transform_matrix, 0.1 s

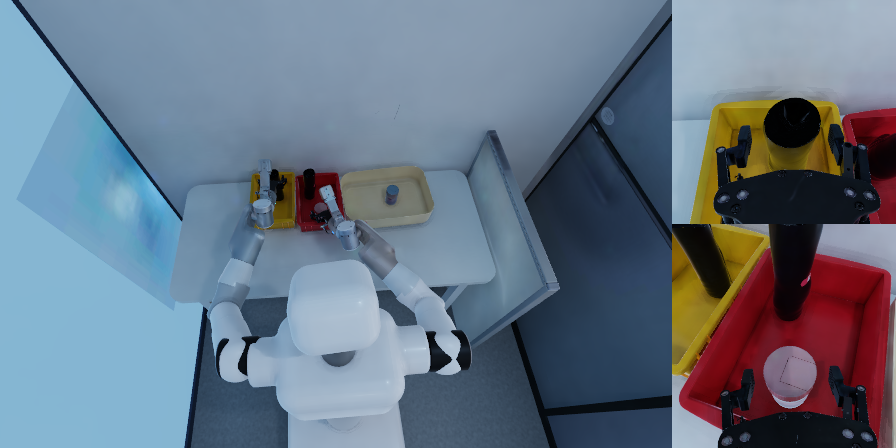R 588 52 91, 76 36 -54, 42 -91 0, 70. L 701 242 148, 90 1 -43, 2 -100 0, 69. Camera -145 1 1220, 51 0 -86, -2 -100 -2
right matrix: 0.492 0.421 0.762 0.588 0.225 -0.907 0.355 0.052 0.841 -0.004 -0.541 0.091; gripper: 0.070
left matrix: 0.425 0.018 0.905 0.701 0.011 -1.000 0.015 0.242 0.905 0.003 -0.425 0.148; gripper: 0.069

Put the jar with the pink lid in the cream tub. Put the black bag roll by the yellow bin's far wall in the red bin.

right matrix: 0.492 0.423 0.761 0.595 0.227 -0.906 0.356 0.056 0.840 -0.002 -0.542 0.082
left matrix: 0.426 0.016 0.904 0.712 0.006 -1.000 0.015 0.241 0.904 -0.001 -0.427 0.133; gripper: 0.070
